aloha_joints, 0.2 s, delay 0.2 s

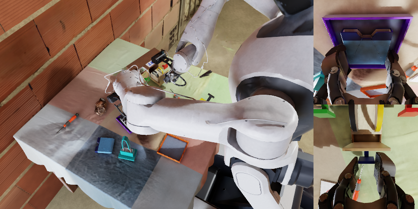R joints 21 -74 -59 -101 98 35 -28, 426 -163 46, 41 -11 -91, -27 -96 0, 30. L joints 3 -80 30 -57 -26 22 -53, 466 107 15, 0 1 -100, -32 -95 -1, 68. Camera 69 600 969, 29 -52 -80, -87 -48 0
[0.053, -1.396, 0.528, -0.994, -0.451, 0.384, -0.918, 0.57, 0.362, -1.297, -1.023, -1.769, 1.714, 0.618, -0.484, 0.25]

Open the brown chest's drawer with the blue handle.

[0.053, -1.396, 0.528, -0.994, -0.451, 0.383, -0.918, 0.23, 0.362, -1.293, -1.019, -1.786, 1.723, 0.620, -0.499, 0.00]
